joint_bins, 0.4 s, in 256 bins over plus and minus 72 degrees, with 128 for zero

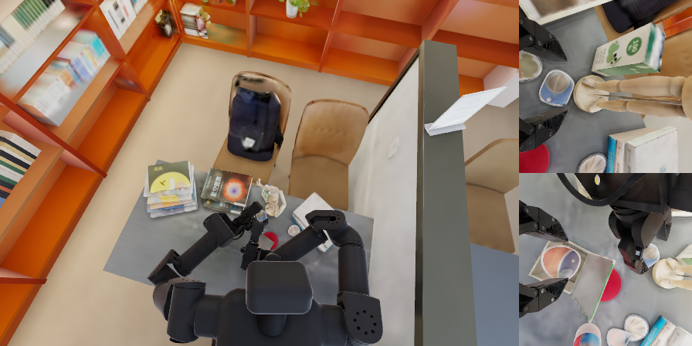R joints -76 -8 117 -127 -142 -48 -86, 221 61 92, 19 -3 -98, -16 -99 0, 60. L joints -12 33 -37 -118 35 62 6, 414 52 24, 48 -43 -76, -67 -75 1, 78. Camera 79 45 1292, 41 3 -91, 9 -100 1

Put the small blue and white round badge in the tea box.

127 128 129 127 127 127 129 111 128 128 127 129 127 127 128 185
